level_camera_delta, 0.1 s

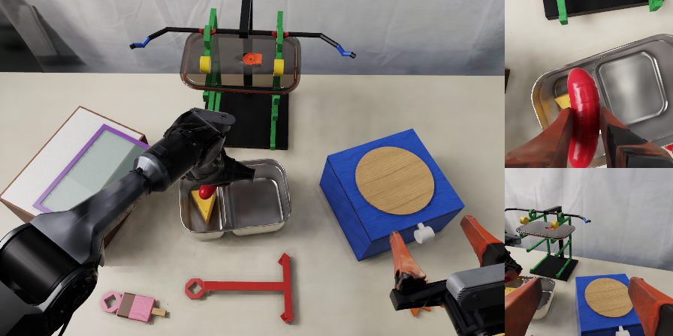R 232 521 207, -19 17 97, 98 -3 20, 89. L -72 726 405, 2 96 26, 98 3 -19, 27. Camera 849, 0 86 50, 100 0 0

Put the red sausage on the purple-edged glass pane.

R500500500500500500501 L464457507505498496495
